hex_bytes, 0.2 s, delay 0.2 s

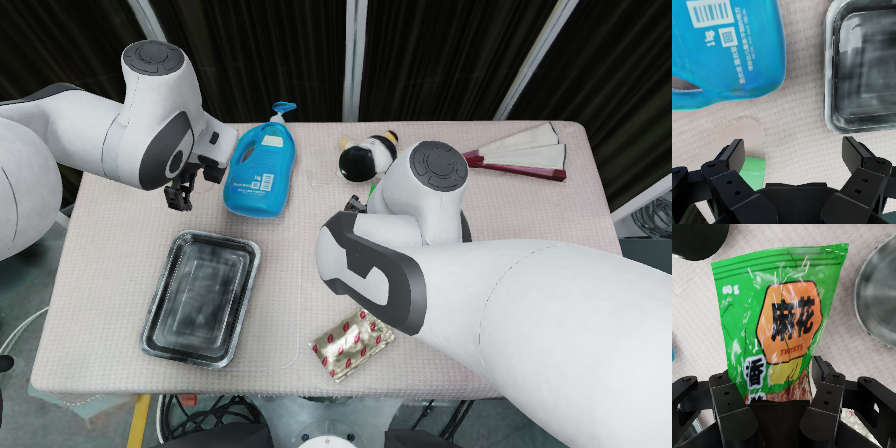R 71 745 267, -15 98 10, 82 18 -54, 55. L -261 730 361, -14 99 -4, -23 -7 -97, 85. Camera 849, 1 93 36, 100 -1 0

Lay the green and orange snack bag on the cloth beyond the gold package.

7D07F88BE7F67FE7FA5A56CC7887FA82282F8A2002
